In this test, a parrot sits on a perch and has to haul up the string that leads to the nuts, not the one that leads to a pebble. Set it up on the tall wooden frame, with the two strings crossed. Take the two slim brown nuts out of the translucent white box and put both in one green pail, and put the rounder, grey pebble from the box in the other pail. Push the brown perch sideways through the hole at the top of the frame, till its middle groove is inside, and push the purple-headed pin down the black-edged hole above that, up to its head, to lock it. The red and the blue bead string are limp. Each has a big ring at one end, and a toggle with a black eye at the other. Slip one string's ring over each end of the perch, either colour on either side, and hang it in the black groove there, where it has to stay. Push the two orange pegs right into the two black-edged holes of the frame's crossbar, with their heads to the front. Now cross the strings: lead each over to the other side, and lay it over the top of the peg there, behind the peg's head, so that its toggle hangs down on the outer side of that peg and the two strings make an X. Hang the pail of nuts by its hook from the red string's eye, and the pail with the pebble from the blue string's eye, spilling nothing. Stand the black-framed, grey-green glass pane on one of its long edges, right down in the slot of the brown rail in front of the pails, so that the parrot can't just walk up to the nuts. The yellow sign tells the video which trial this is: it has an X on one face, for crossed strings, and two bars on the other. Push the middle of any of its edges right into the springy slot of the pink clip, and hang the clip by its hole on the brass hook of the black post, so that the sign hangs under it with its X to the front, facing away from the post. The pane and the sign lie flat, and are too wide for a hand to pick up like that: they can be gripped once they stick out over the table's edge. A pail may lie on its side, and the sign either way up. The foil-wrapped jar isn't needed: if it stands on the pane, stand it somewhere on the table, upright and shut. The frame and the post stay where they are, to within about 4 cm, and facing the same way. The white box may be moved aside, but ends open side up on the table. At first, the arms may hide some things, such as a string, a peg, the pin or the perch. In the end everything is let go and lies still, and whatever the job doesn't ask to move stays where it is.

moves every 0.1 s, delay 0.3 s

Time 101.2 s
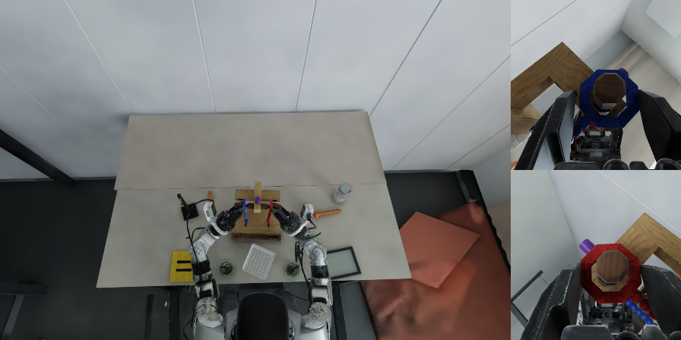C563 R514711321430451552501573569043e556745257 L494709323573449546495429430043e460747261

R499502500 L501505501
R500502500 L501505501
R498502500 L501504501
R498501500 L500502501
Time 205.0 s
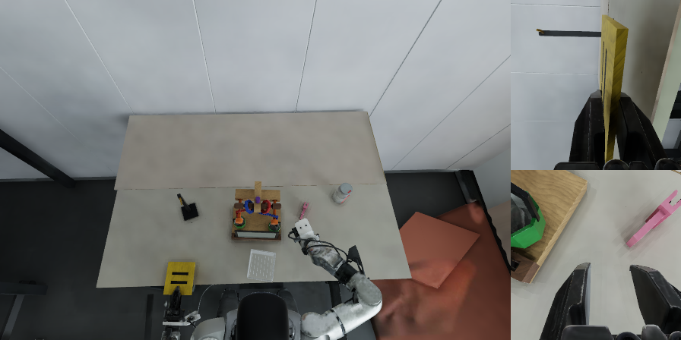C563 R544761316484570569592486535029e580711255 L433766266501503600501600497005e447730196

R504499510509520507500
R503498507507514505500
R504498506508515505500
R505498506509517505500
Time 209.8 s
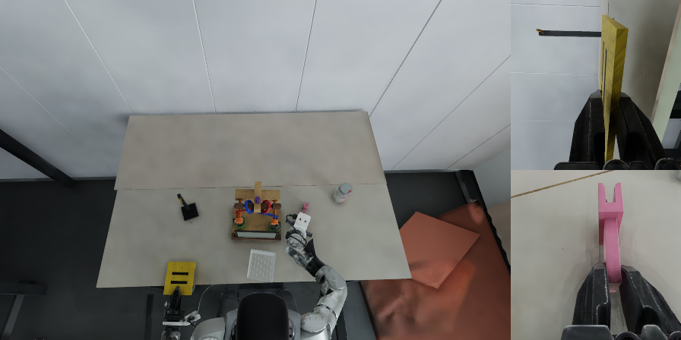C563 R550774332535550580592500460008e564734263 L433766266501503600501600497005e447729196

R500481500 L516478501490511494495
R500476497501498500493 L523468504487516491495
R499478494502497501493 L525465507488516489495
R499484487505494501493 L525464506488516489495
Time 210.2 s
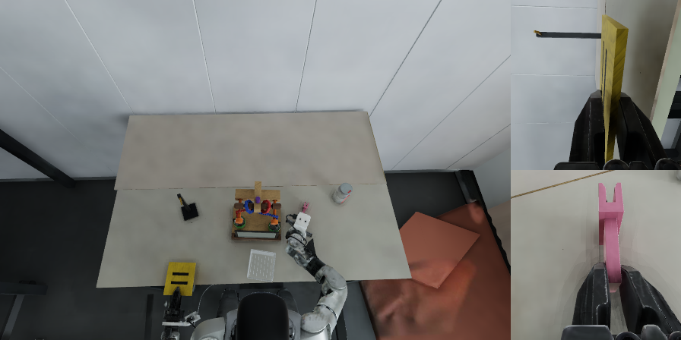C563 R550772332535550579592500460008e565734263 L434765265504507600502600492005e447727195

R499489483507492502493 L524464505488515489495
R499487478511488501493 L524464506488516489495
R496484476514485502493 L523463506489516489495
R494483474515482501493 L523463506489515489495
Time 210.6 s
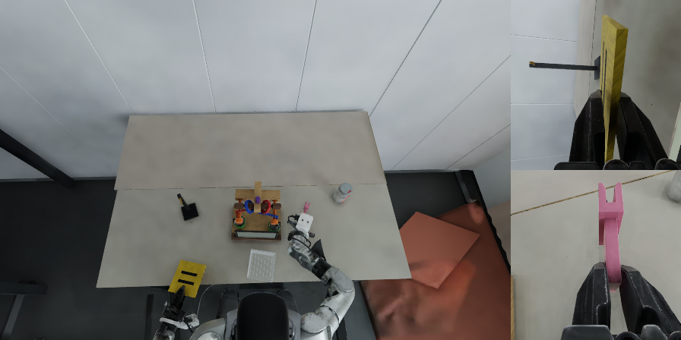C563 R551766329531548582593501464008e570730261 L441755265524524594509596473005e441712195

R491483474516481501493 L522462505489515490495
R490482475516481499493 L522461506489515490495
R489482476516481499493 L522461506489516490495
R488482478515480498493 L522460506490516489495
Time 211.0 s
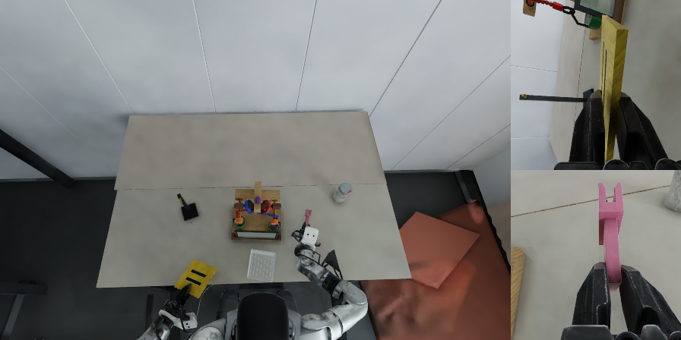C563 R552763320517537591598505480008e577729251 L450745266545537582513588454005e437697201

R487484478515480497493 L521460506490515489495
R486485479514480496493 L520460506490514490495
R486487480514480496493 L520459507491515490495
R487488481513481494493 L520464509493513492495
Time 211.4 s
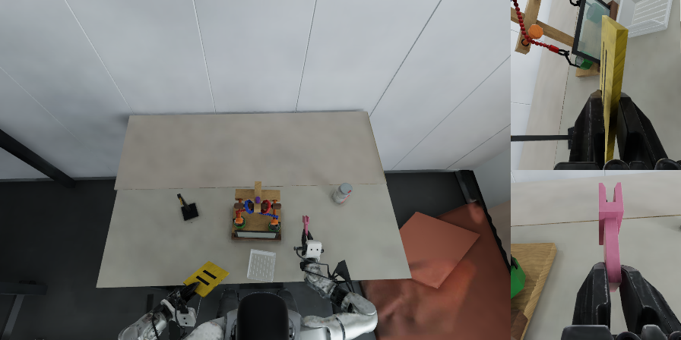C563 R549757313497520598600504502008e581726243 L458734266564544563512576435005e435685210

R486490481512481494493 L520470510496511493495
R485491481511481493493 L521484512500506496495
R485492482511481493493 L523496513502503498495e496506498
R485493482510480493493 L514502510e495509493
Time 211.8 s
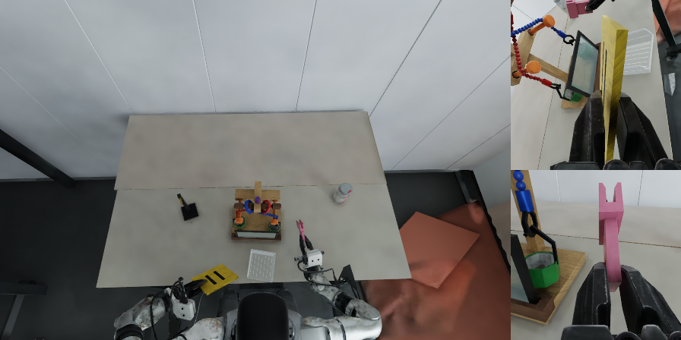C563 R544752307475504597597496525008e583724240 L466724266578545543508562422005e436677220

R484494483510480492493 L504502506
R484494483509481492493 L497501503
R482494484509481492493 L497499502
R482495485509481492493 L497498502
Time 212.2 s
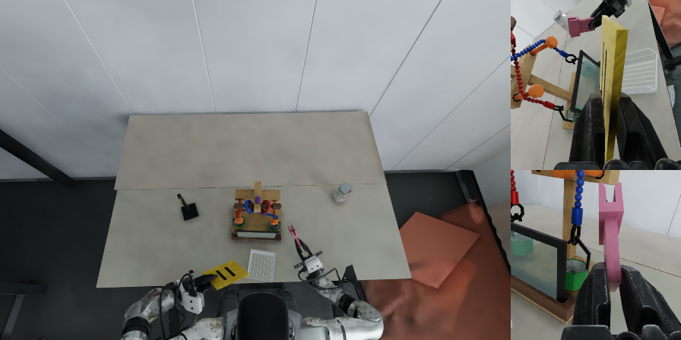C563 R538748302453494588588484545008e583723239 L473722269582542539505562422005e436677222

R481495486509481491493 L497498502
R480496486508481491493 L498499502
R479496486507481491493 L498499501
R480497487507481492493 L498499501
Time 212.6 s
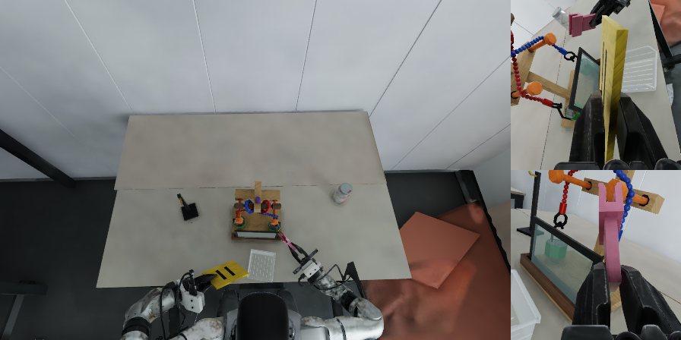C563 R532745298433489574573469561008e583722241 L473722270581543539506562421005e436677222

R480498487506481492493
R479499487506481492493
R478499487505480491493
R477500488505480491493
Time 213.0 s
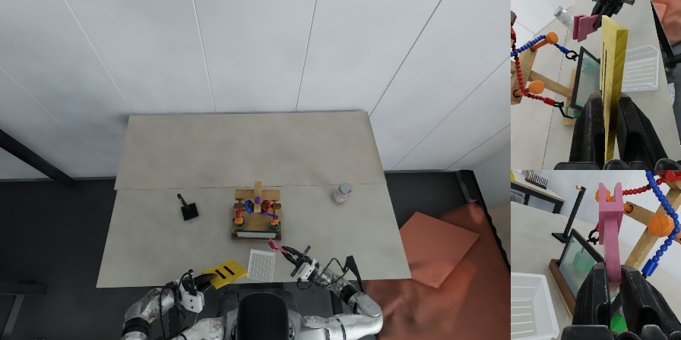C563 R524742294417490554553455572008e583721244 L473722270581543540506562422005e436677221

R477501489504481491493
R479502491503483492493
R482502493502486493493
R485502494501489495493
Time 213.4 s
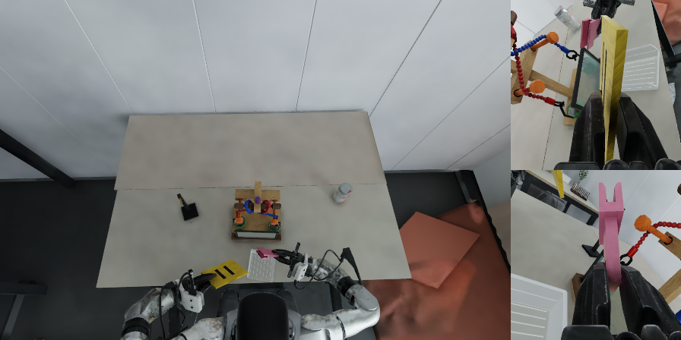C563 R515740291405495530527443578008e581721249 L472722270581543541506562422005e436677221

R492502497499494497493
R494502498499495498493
R495501499499495498493
R493500499500495498493 Le498504497
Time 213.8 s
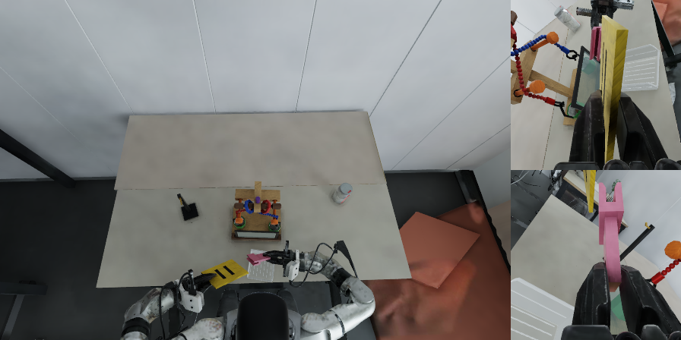C563 R508740288401502512508438578008e579721254 L472722270581543541506562422005e436677221

R494500499500495498493 Le498504497
R493501499499495498493
R493500499499495498493 L501502500
R495500500499497499493
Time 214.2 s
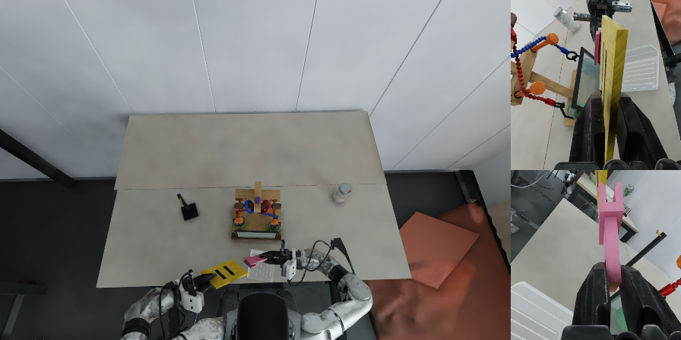C563 R505740287400505505500437577008e578721256 L472722270581543540506563422005e436677221

R498501500
R500501501
R501500502
hold
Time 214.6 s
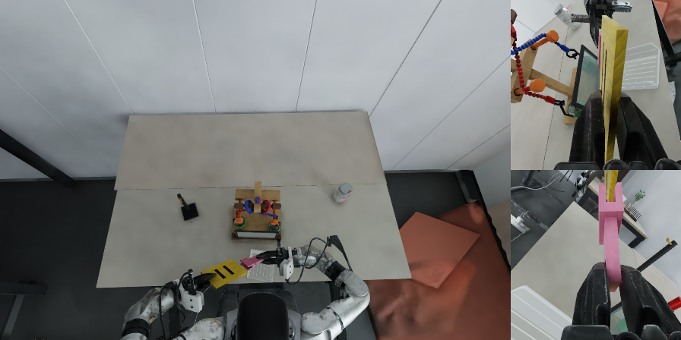C563 R503739286400507498494436576008e576721258 L472722270580543541506562422005e436678221

hold
hold
hold
hold
